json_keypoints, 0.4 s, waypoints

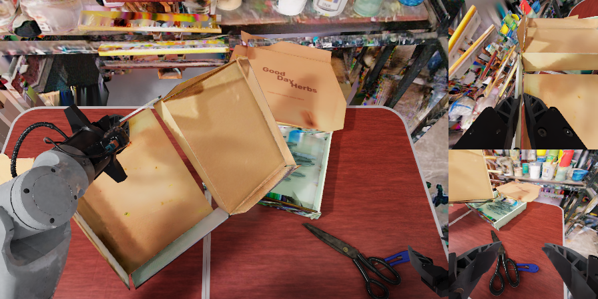R 250 -416 166, 75 29 -59, 35 -94 -1, 79. L 451 192 306, 83 -21 -52, -56 -47 -69, 4. Camera 103 -4 835, 48 0 -88, 0 -100 0
{"right": {"points": [159.4, -450.6, 236.7, 232.6, -369.7, 166.5, 267.2, -462.2, 165.4]}, "left": {"points": [352.1, 217.3, 368.5, 444.7, 186.1, 297.8, 457.9, 197.2, 314.2]}}

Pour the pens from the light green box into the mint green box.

{"left": {"points": [322.9, 305.2, 294.5, 404.8, 285.9, 208.3, 414.1, 301.9, 215.9]}}
